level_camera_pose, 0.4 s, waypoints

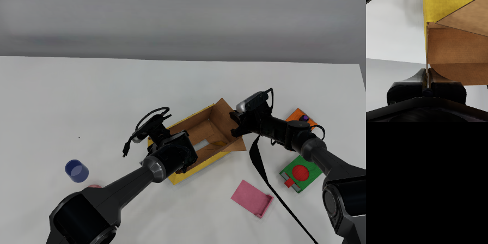R 163 919 437, -56 62 55, -78 -16 -61, 3. L -59 894 323, -28 89 35, -77 0 -63, 21. Camera 1065, 1 91 41, 100 -1 0
R541730359444562555422484439003 L485723331472589535423500437021

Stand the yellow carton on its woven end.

R541730359444562555422484439000 L485724331472588537422501438000
